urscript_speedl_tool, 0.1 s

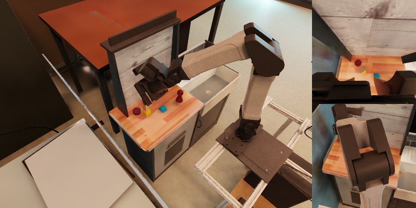R -23 612 543, -45 76 46, 71 -1 71, 62. Camera 735, 0 76 65, 100 0 0

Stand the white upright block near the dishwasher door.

speedl(in_tool([-0.007, 0.005, 0.001, -0.02, -0.03, -0.01]), a=5)
rq_move(39)
